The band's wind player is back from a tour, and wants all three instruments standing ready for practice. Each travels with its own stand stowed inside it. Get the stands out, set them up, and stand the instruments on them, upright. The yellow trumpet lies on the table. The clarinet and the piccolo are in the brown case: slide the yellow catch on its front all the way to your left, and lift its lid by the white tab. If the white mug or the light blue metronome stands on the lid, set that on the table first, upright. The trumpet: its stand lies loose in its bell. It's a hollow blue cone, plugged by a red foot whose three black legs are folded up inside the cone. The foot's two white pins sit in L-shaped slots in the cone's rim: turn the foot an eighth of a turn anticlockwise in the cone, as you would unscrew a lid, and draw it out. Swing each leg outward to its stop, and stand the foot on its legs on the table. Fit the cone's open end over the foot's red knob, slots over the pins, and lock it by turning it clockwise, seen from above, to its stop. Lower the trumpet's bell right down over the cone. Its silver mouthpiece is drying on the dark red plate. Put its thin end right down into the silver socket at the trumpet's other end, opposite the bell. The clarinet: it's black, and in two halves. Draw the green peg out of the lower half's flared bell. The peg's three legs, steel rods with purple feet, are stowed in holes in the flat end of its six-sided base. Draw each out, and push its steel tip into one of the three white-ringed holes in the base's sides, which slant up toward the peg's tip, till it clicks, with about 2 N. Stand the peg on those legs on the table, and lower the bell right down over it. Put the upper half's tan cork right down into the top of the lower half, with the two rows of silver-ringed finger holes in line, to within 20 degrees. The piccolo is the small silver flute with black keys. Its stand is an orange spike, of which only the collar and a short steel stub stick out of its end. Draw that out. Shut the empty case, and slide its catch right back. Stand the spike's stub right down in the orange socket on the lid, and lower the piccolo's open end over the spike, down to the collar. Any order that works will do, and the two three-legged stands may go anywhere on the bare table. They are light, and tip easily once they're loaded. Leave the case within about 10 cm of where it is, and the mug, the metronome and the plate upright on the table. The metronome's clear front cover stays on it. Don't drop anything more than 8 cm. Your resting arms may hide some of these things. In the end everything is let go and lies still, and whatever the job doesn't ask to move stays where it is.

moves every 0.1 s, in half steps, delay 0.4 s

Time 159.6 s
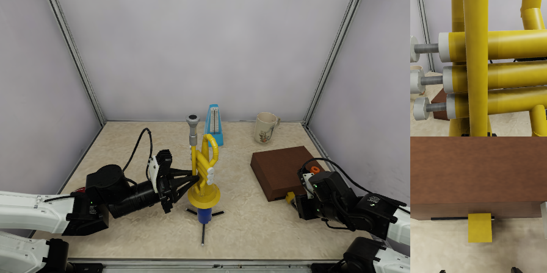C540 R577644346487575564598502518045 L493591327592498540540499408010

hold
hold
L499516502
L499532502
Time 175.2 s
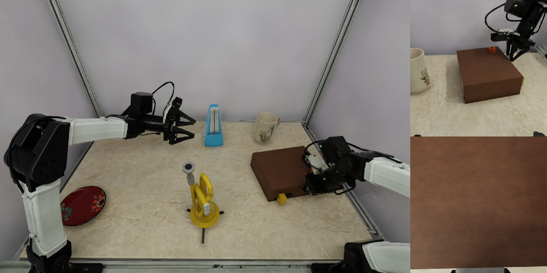C540 R590644357492592538599502516030 L489600387598518499499499400073

R492398537510500501500
R491388554512500502500
R487388563511502504500
R485400575509502503500
R485406583509502503500
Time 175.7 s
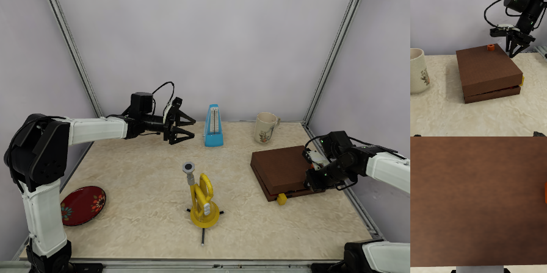C540 R589635359492591540598501517030 L489600387598518499499499400073

R482410597514502503500
R480414609516502503500
R480428611518502504500
R480440609518502504500
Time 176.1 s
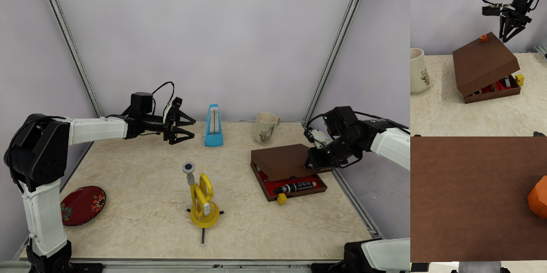C540 R587619369491590542598501517030 L489600387598518499499499400073

R483458596515502505500
R482468597513502504500
R482472604513502504500
R483478602514502503500
